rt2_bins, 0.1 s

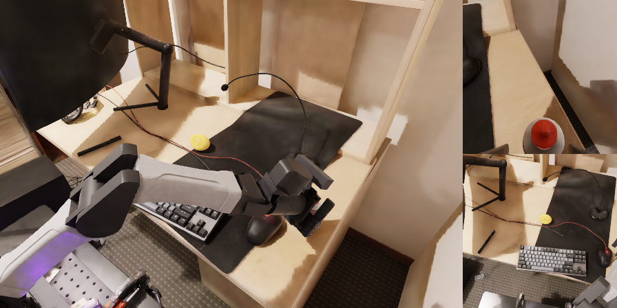R 540 -374 53, 76 -35 -55, -42 -91 -1, 74. Camera 78 -477 628, 62 45 -65, 58 -81 -1

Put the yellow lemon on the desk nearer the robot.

0 116 140 134 128 129 133 0
